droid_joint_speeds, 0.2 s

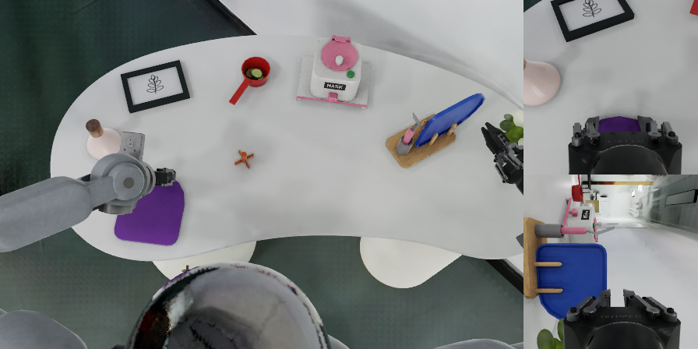R joints 6 18 -103 68 -19 24 67, 528 -462 173, 85 53 1, -1 0 100, 19. L joints 14 -27 56 -109 -112 24 -51, 469 239 15, 44 -2 -90, -7 -100 -1, 61. Camera 2 -20 1143, 39 2 -92, 4 -100 0

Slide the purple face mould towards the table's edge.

[0.00, 0.00, 0.00, 0.00, 0.00, 0.00, 0.00, 0.80, 0.11, 0.18, 0.05, -0.28, 0.07, -0.16, -0.05, 0.39]
